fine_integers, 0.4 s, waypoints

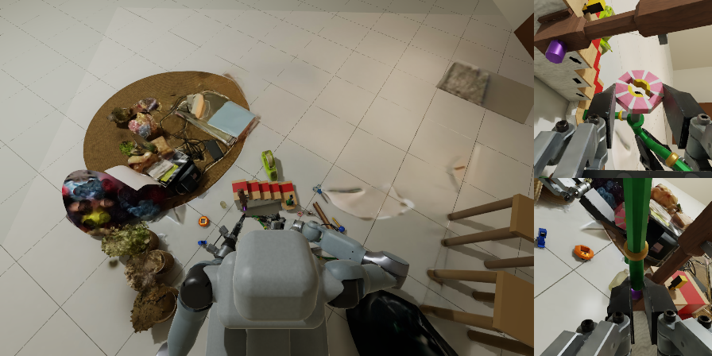R 306 51 300, 31 90 -32, 84 -10 54, 10. L 305 133 316, 90 -33 -29, 19 -30 93, 36. Camera 27 25 1453, 41 -1 -91, 0 -100 2
30647,5148,30040,-13922,-18170,-15682,996,30526,13276,31620,17464,9527,9631,3582

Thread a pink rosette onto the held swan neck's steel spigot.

30666,5146,30048,-13923,-18170,-15682,0,30528,12404,31221,17561,9504,9512,0
